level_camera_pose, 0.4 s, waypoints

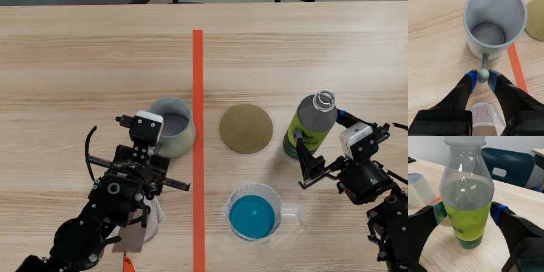R 179 779 320, -51 17 84, 85 -1 52, 63. L -92 833 275, 13 82 56, 96 4 -28, 16. Camera 901, 0 94 35, 100 0 0
R545695330449517584585499552063 L477708319513582556596504472016

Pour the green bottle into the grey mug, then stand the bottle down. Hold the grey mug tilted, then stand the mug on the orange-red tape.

R544694330448517584585499552022 L477708319513582556596504472000
